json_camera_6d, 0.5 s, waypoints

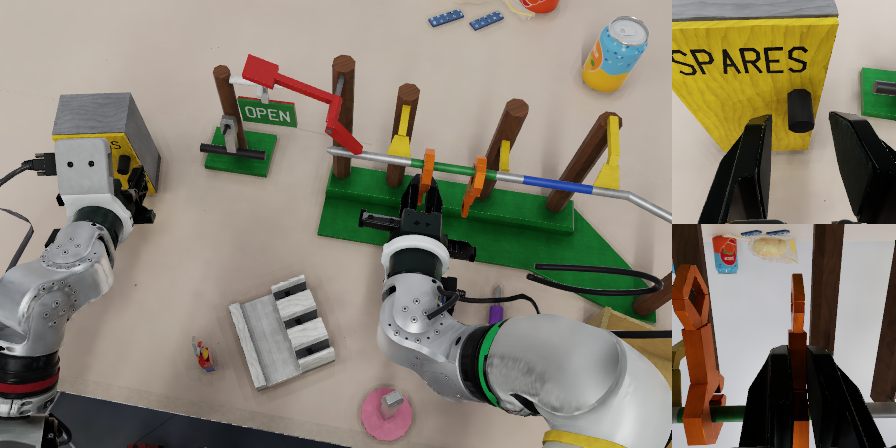R 91 -42 612, 16 -77 62, -99 -15 8, 9. L -245 -60 678, -4 -60 80, 100 -5 1, 32. Camera 662, 0 -46 -89
{"right": {"position": [0.091, -0.042, 0.612], "rotation": [-0.033, 0.625, 0.780, -0.986, -0.146, 0.075], "gripper": 0.009}, "left": {"position": [-0.245, -0.060, 0.678], "rotation": [-0.029, -0.801, -0.598, 0.999, -0.046, 0.013], "gripper": 0.032}}

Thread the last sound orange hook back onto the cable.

{"right": {"position": [0.117, -0.033, 0.612], "rotation": [-0.062, 0.731, 0.680, -0.984, -0.157, 0.080], "gripper": 0.000}, "left": {"position": [-0.245, -0.064, 0.676], "rotation": [-0.025, -0.794, -0.607, 0.999, -0.041, 0.012], "gripper": 0.032}}
